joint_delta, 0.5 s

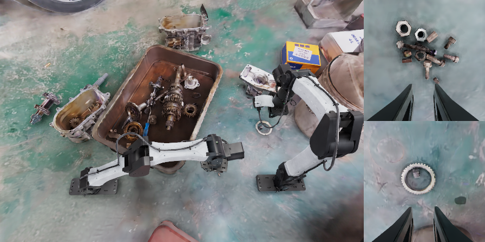R joints 4 93 74 -72 0 -81, 283 -380 127, -1 0 -100, 100 -8 -1, 26. L joints -83 145 135 -71 0 -70, 66 -119 49, 2 -14 -99, -22 -97 13, 26. Camera -170 23 928, 47 0 -88, -2 -100 0

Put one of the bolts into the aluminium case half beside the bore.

R500500500500500501499 L501516503521506499492
